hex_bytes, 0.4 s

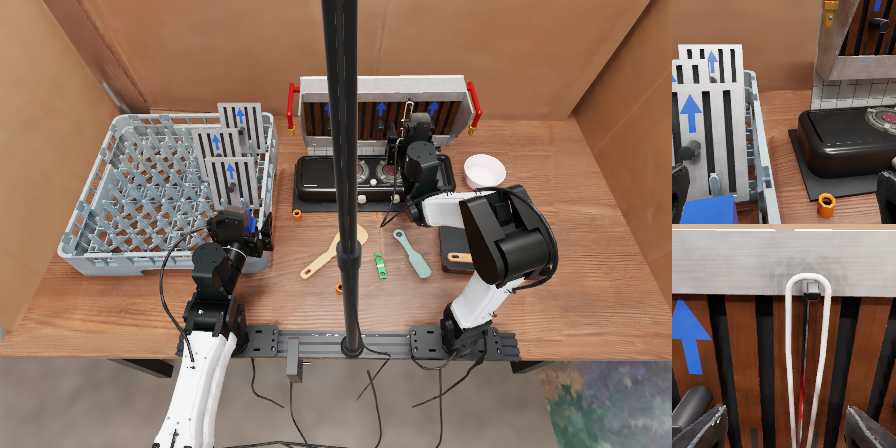R 162 635 657, -4 2 100, 100 -1 4, 52. L -198 685 441, 19 8 98, 98 -2 -19, 88. Camera 880, 0 86 52, 100 1 0

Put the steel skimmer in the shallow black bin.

7A88208807D57D781367A800800800800800800000
